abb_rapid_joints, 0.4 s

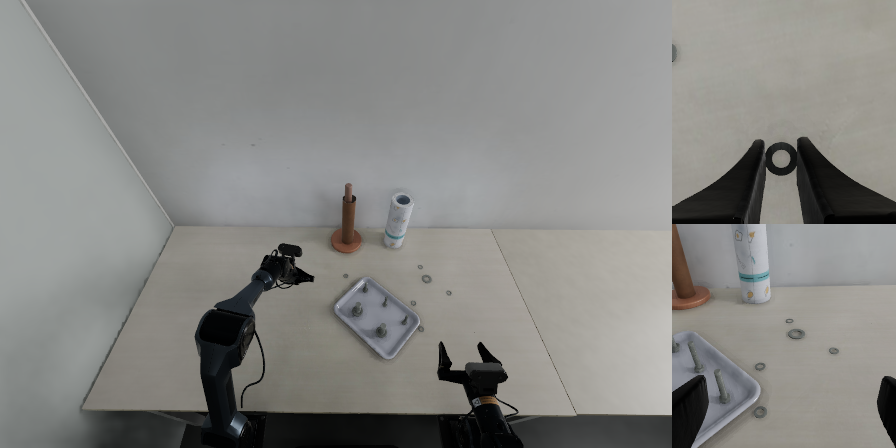R joints 1 0 2 6 19 -2, 180 -292 175, 97 -1 -24, -1 -100 -3, 100. L joints -13 115 -78 -3 36 1, 453 189 75, 38 -10 -92, -22 -97 2, 18. Camera -61 43 952, 66 0 -75, 0 -100 0
T_ROB_R: MoveAbsJ [0.9,-0.4,2.0,5.6,18.6,-2.3], vmax, fine, tool0;
T_ROB_R: g_MoveTo 99.8;
T_ROB_L: MoveAbsJ [-13.1,114.9,-78.3,-2.6,36.1,0.6], vmax, fine, tool0;
T_ROB_L: g_MoveTo 18.4;

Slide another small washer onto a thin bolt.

T_ROB_L: MoveAbsJ [-25.6,124.2,-105.3,-0.6,53.9,-2.5], vmax, fine, tool0;
T_ROB_L: g_MoveTo 15.2;
